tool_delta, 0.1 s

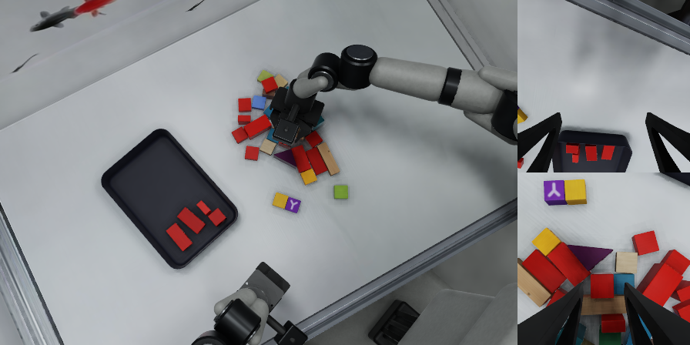R 58 980 264, -19 87 -46, -93 -1 38, 42. L -15 915 -83, 1 100 -3, -65 -2 -76, 89. Camera 1041, 0 98 18, 100 0 0

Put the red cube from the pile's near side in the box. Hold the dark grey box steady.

R500499500501500499499 L500500500500500500500
